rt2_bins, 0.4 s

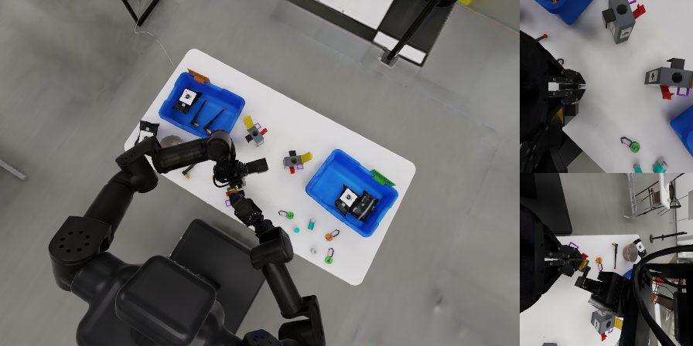R 312 60 92, 18 70 -70, 97 -23 1, 0. L 391 72 56, 8 -8 -99, -69 -72 0, 12. Camera 292 -82 1152, 15 9 -98, 52 -85 0

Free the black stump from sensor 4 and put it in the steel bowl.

0 128 128 128 128 128 128 255 128 127 125 141 140 128 255
